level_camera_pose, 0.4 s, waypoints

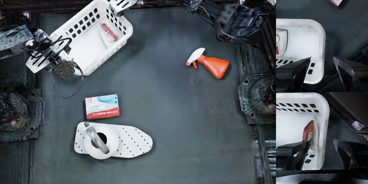R -75 794 504, -39 92 8, 64 21 74, 50. L -267 775 307, 8 99 9, -70 13 -70, 47. Camera 927, -1 97 24, 100 1 0
R481699376461592508564521574050 L433694327508599509430513430047

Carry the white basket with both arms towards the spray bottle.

L431695330508599509430512429048
